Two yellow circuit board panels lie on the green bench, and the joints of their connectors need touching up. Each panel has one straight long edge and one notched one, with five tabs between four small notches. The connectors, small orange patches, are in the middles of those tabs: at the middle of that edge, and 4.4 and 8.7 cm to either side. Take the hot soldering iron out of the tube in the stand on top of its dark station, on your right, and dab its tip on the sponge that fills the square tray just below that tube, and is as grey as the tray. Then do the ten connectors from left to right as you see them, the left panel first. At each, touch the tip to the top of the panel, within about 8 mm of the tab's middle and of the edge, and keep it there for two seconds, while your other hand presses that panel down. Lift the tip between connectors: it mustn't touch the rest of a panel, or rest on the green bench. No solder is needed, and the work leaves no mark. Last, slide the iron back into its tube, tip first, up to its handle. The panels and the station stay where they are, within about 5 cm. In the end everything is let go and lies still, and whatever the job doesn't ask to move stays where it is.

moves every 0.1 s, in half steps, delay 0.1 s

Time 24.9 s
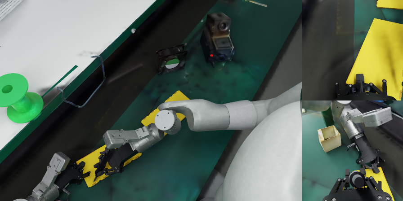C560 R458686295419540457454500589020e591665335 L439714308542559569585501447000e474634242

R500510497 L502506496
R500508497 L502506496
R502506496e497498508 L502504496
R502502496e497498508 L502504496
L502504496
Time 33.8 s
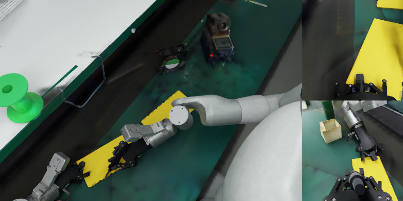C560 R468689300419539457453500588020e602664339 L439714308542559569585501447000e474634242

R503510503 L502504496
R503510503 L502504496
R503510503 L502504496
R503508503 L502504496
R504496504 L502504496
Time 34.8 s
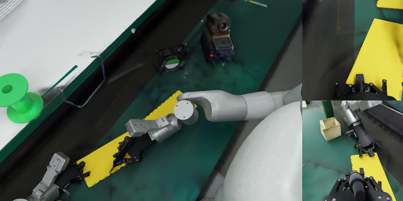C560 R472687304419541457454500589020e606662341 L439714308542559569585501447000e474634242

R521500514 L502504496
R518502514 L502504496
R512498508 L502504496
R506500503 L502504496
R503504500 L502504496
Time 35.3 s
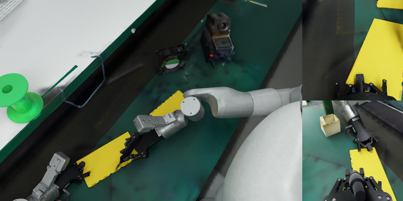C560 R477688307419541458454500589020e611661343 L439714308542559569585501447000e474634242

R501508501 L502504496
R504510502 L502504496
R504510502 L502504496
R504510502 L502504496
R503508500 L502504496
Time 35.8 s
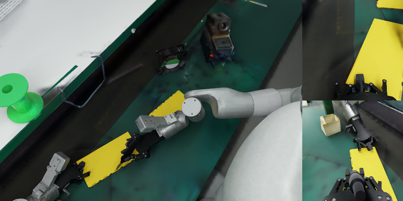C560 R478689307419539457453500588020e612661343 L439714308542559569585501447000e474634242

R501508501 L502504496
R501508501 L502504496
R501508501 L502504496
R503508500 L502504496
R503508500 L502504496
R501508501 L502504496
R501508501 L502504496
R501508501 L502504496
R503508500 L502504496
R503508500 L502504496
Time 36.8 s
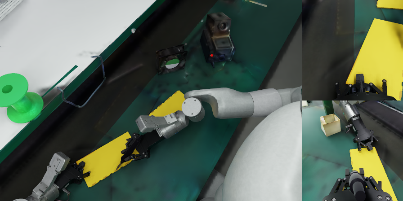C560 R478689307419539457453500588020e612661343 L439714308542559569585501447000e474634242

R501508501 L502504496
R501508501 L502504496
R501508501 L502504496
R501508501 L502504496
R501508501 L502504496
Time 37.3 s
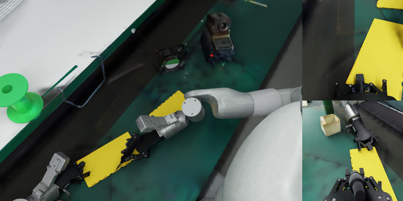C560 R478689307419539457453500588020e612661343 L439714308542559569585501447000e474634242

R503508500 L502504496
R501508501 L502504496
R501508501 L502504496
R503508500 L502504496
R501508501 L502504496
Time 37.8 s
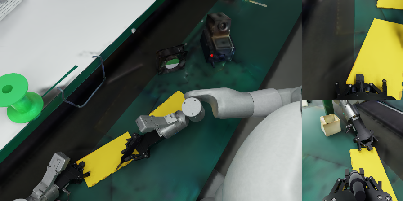C560 R478689307419539457453500588020e612661343 L439714308542559569585501447000e474634242

R501508501 L502504496
R503508500 L502504496
R501508501 L502504496
R501508501 L502504496
R503508500 L502504496
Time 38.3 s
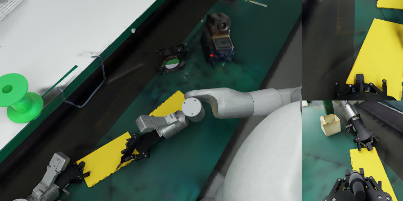C560 R478689307419539457453500588020e612661343 L439714308542559569585501447000e474634242

R504494502 L502504496
R504480502 L502504496
R521478514 L502504496
R530478521 L502504496
R530488521 L502504496
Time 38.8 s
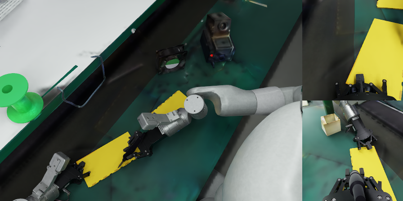C560 R481687309419540457453501589020e614660344 L439714308542559569585501447000e474634242

R525496515 L502504496
R522500512 L502504496
R521502511 L502504496
R514498506 L502504496
R506502503 L502504496
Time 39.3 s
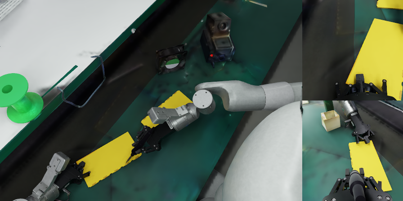C560 R487688313419541457454500589020e620657346 L439714308542559569585501447000e474634242

R500504500 L502504496
R501508501 L502504496
R503508500 L502504496
R504510499 L502504496
R503508500 L502504496
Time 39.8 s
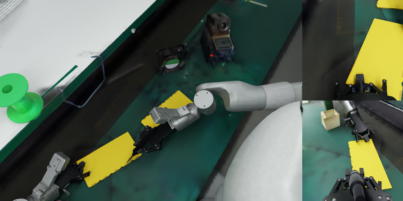C560 R487690314419540457454500589020e622656346 L439714308542559569585501447000e474634242

R503506500 L502504496
R503506500 L502504496
R503506500 L502504496
R503506500 L502504496
R503506500 L502504496
R503506500 L502504496
R503506500 L502504496
R503506500 L502504496
R503506500 L502504496
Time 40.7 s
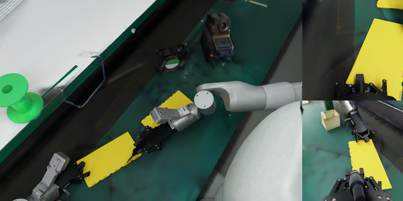C560 R487690314419539457453500589020e622656346 L439714308542559569585501448000e474634242

R503506500 L502504496
R503506500 L502504496
R503506500 L502504496
R503506500 L502504496
R503506500 L502504496
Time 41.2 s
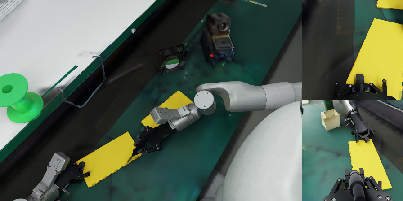C560 R487690314419539457453500589020e622656346 L439714308542559569585501448000e474634242

R503506500 L502504496
R503506500 L502504496
R503506500 L502504496
R503506500 L502504496
R503506500 L502504496
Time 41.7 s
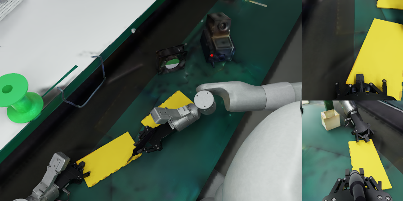C560 R488690314419539457453500589020e622656346 L439714308542559569585501448000e474634242

R503506500 L502504496
R503506500 L502504496
R503506500 L502504496
R503506500 L502504496
R503506500 L502504496
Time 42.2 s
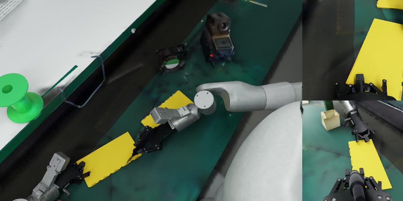C560 R488690314419539457453500588020e622656346 L439714308542559569585501448000e474634242

R503506500 L502504496
R503494500 L502504496
R503482500 L502504496
R517478509 L502504496
R526480517 L502504496
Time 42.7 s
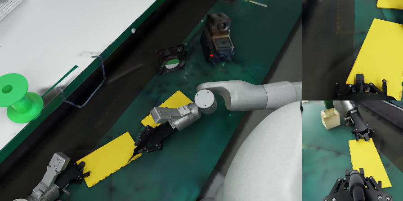C560 R489689314419541457454501589020e623656346 L439714308542559569585501448000e474634242

R529488517 L502504496
R519492509 L502504496
R514496506 L502504496
R512496508 L502504496
R512496508 L502504496
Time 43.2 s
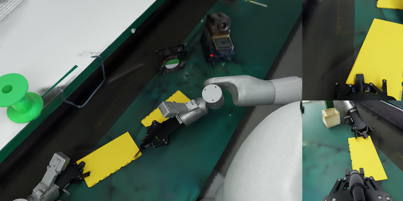C560 R494687317419541457454500589020e628653348 L439714308542559569585501448000e474634242

R511498506 L502504496
R513498505 L502504496
R507496502 L502504496
R500498500 L502504496
R499500499 L502504496
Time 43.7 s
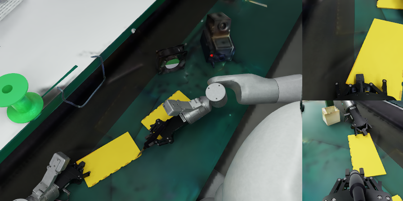C560 R497688319419541457454500589020e630651349 L439714308542559569585501448000e474634242

L502504496
R497498497 L502504496
R497496497 L502504496
R497494497 L502504496
R496492498 L502504496
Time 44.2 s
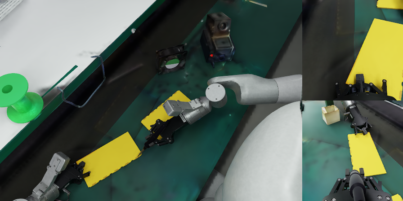C560 R497689319419541457454501589020e631651349 L439714308542559569585501448000e474634242

R496492498 L502504496
R496494498 L502504496
R497494497 L502504496
R499496499 L502504496
L502504496
L502504496
L502504496
R501502501 L502504496
R501506501 L502504496
R503512503 L502504496
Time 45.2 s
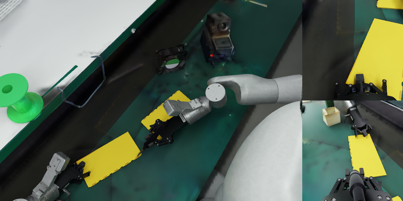C560 R497688319419540457453500588020e630651349 L439714308542559569585501448000e474634242

R506514503 L502504496
R507516502 L502504496
R506512500 L502504496
R506510500 L502504496
R506510500 L502504496
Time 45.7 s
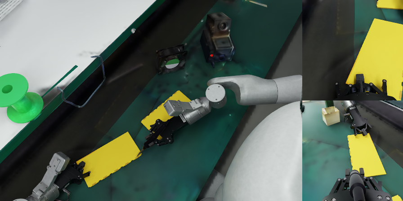C560 R497690320419539457453500588020e631651348 L439714308542559569585501448000e474634242

R506510500 L502504496
R506510500 L502504496
R506510500 L502504496
R506508500 L502504496
R504508499 L502504496
R504508499 L502504496
R504508499 L502504496
R504508499 L502504496
R504508499 L502504496
R504508499 L502504496
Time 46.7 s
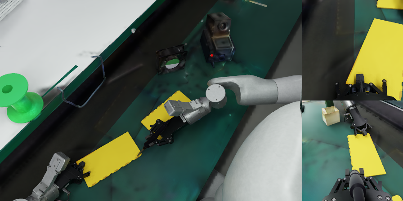C560 R497690320418539457453500589020e631651348 L439714308542559569585501448000e474634242

R504508499 L502504496
R504508499 L502504496
R504508499 L502504496
R504508499 L502504496
R504508499 L502504496
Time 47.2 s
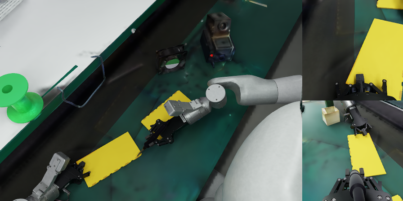C560 R497690320418539457453500589020e631651348 L439714308542559569585501448000e474634242

R504508499 L502504496
R504508499 L502504496
R504508499 L502504496
R504508499 L502504496
R504508499 L502504496
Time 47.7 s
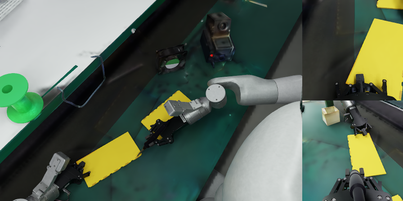C560 R497690320418539457453500589020e631651348 L439714308542559569585501448000e474634242

R504508499 L502504496
R504508499 L502504496
R504508499 L502504496
R504508499 L502504496
R504494499 L502492496
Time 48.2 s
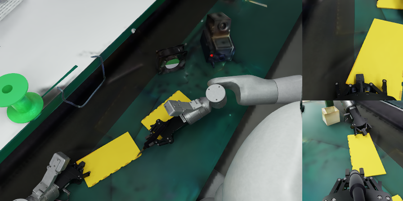C560 R497690320418539457453500589020e631651349 L439714308542559569585501448000e474634240

R504482499 L502478496
R505464514501500499490 L528460510
R502450528501500499490 L557450527
R503466538504502499490 L575468526e505498411
R501484543 L574488527
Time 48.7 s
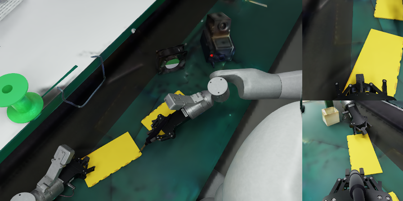C560 R498684323420542458454501589020e632649351 L446707312541559569586500448000e474636222

R504494543501502499490 L570500526
R505494544502502496490 L567498528
R504494545503502497490 L567498528
R501494545504502499490 L567498528
R502494544503502497490 L565498527
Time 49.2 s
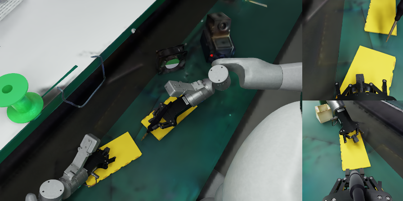C560 R500684333420545460455500589020e633646354 L463706319542559569585501448000e476637214

R502492544501504499490 L567498528
R502494544501504499490 L567498528
R504496543503502497490 L567498528
R504494545 L569496531
R501492545501502499490 L569496531
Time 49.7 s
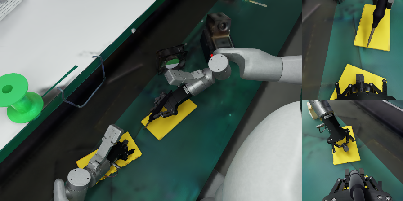C560 R501684342421548462457501590020e633643357 L477706326541560569585501448000e479639212

R501494545503504497490 L568496533
R502494544 L569496534
R502496544501502499490 L569496531
R500502530 L565496530
R498504515 L556496525e519522512
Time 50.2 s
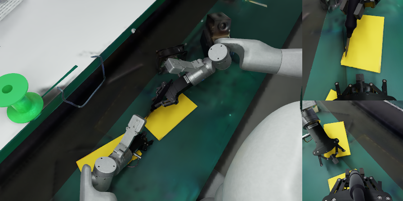C560 R502684353421550464459501591020e633641360 L494706334542560569585501448000e481643214

R498504507 L547496522e518522511
R497504506 L537494520
R497502503 L529494517
L521496511
R497496500 L514504506
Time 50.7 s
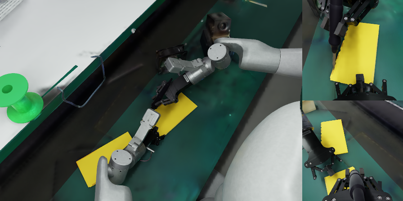C560 R503686356421551465459501591020e633641360 L505706339542559569585500448000e485647217

R497496500 L511508506
R497496500 L510510505
R497496500 L510508505
L508510506
L510510507
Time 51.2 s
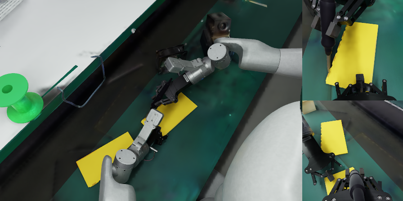C560 R502686356421550465459500591020e632641360 L507709340542559569585500447000e486649218

L507504505
hold
hold
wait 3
R500504500501500499490 L500506503
R500508503 L500512503
